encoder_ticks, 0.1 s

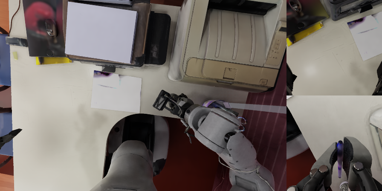R joints -54 -43 56 -121 -27 -16 88, 352 -141 192, 15 38 -91, 91 -41 -2, 7. L joints 120 -64 -163 -128 -4 -42 -80, 259 446 359, 76 -33 -55, -40 -92 -1, 121. Camera 438 -35 747, -14 3 -99, 8 -100 -5
1429,1562,2688,668,1740,1870,3044,7,3418,1322,190,590,2008,1573,1138,121

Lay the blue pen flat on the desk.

1696,1480,2361,821,1754,1869,3044,0,3418,1322,190,590,2008,1573,1138,121
